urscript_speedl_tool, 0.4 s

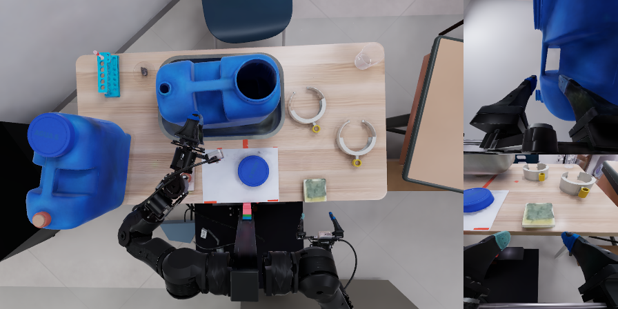R 265 1164 -252, -4 38 92, 100 0 4, 93. L -125 813 84, 28 6 96, 1 100 -7, 39. Camera 1214, -4 100 -3, 100 4 0

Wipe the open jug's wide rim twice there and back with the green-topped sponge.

speedl(in_tool([0.005, 0.007, 0.094, 0.00, 0.00, -0.01]), a=5) # right
rq_move(0) # right
speedl(in_tool([0.005, -0.003, 0.077, 0.01, -0.05, 0.01]), a=5) # left
rq_move(153) # left
